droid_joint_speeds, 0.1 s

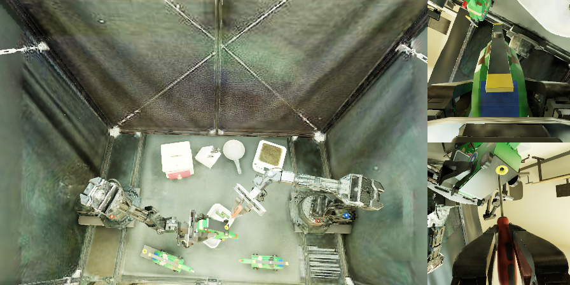R joints -18 -13 38 77 57 80, -57 -82 256, -66 64 -41, -73 -68 10, 13. L joints -21 11 49 -25 -57 166, -103 0 175, -2 -99 -10, 90 3 -43, 52. Camera -216 -3 1244, 43 1 -90, 3 -100 0

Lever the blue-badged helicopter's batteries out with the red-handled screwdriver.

[0.04, 0.04, 0.02, 0.05, -0.05, -0.06, 1.00, 0.00, 0.00, 0.00, 0.00, 0.00, 0.00, 0.83]
